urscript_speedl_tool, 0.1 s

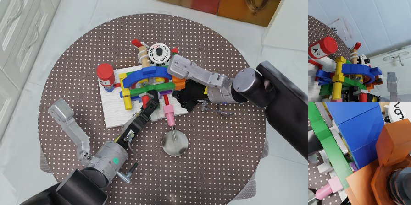R 60 1051 376, -62 75 22, 33 -1 94, 0. L -15 918 298, 47 37 80, 50 -86 11, 17. Camera 1075, 0 95 32, 100 0 0

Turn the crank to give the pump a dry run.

speedl(in_tool([0.000, 0.000, 0.000, 0.00, 0.00, 0.00]), a=5) # right
rq_move(255) # right
speedl(in_tool([0.000, -0.003, 0.002, 0.00, 0.00, 0.00]), a=5) # left
rq_move(255) # left
